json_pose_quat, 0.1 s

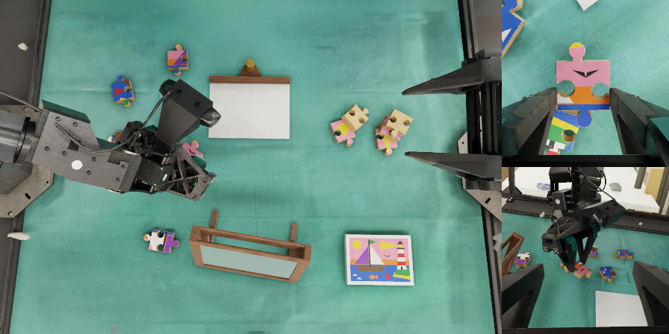R -3 -177 269, -2 100 -5, 99 3 16, 65. L 2 127 47, 26 -17 -95, -57 -82 -1, 37. Camera -133 8 664, 19 1 -98, 1 -100 0
{"right": {"position": [-0.003, -0.177, 0.269], "rotation": [0.452, -0.463, -0.556, -0.522], "gripper": 0.065}, "left": {"position": [0.002, 0.127, 0.047], "rotation": [0.044, 0.941, -0.297, 0.152], "gripper": 0.037}}

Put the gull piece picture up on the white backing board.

{"left": {"position": [0.020, 0.092, 0.053], "rotation": [0.042, 0.958, -0.234, 0.161], "gripper": 0.025}}
